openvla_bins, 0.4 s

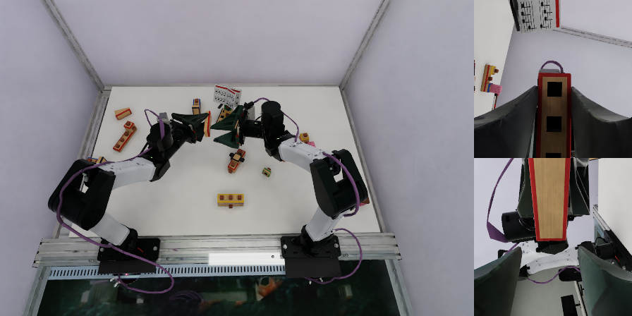R -67 -84 837, -97 -15 21, 8 62 78, 56. L -110 -136 885, 51 -70 51, -8 -62 -78, 31. Camera 928, 2 -48 -88

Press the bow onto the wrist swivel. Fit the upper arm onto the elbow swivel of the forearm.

118 127 130 129 128 128 167 128 128 128 128 128 128 0
